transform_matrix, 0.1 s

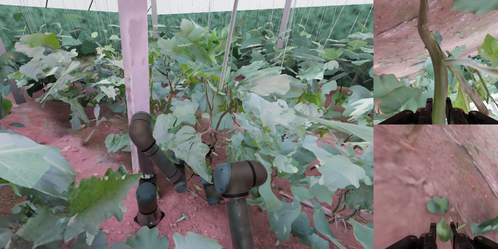R 454 99 35, 64 -7 -77, 54 -67 51, 22. L 498 217 321, 95 -28 -17, 32 86 40, 21. Camera -542 -281 1079, 74 50 -45, 56 -83 0
right matrix: 0.551 0.537 0.638 0.454 0.739 -0.670 -0.075 0.099 0.387 0.513 -0.766 0.035; gripper: 0.022
left matrix: -0.035 0.321 0.946 0.498 0.430 0.860 -0.276 0.217 -0.902 0.397 -0.168 0.321; gripper: 0.021

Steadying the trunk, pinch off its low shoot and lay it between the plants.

right matrix: 0.562 0.538 0.628 0.452 0.739 -0.668 -0.089 0.095 0.372 0.514 -0.773 0.033
left matrix: -0.035 0.327 0.944 0.498 0.430 0.858 -0.281 0.215 -0.902 0.396 -0.170 0.320; gripper: 0.000
